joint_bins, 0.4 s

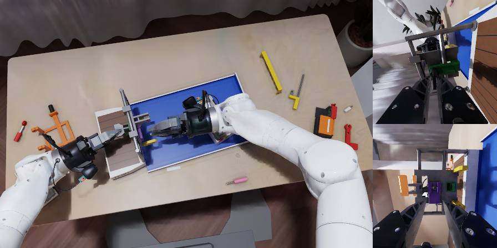R joints -26 -66 -20 -52 132 43 56, 440 67 142, -4 100 -1, 0 -1 -100, 38. L joints 54 -38 -21 -59 72 -36 65, 461 177 143, 36 -93 4, 18 3 -98, 8. Camera 172 15 999, 31 -4 -95, -14 -99 0

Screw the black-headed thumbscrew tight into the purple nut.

128 128 128 128 128 128 128 109 113 112 136 160 171 166 170 11
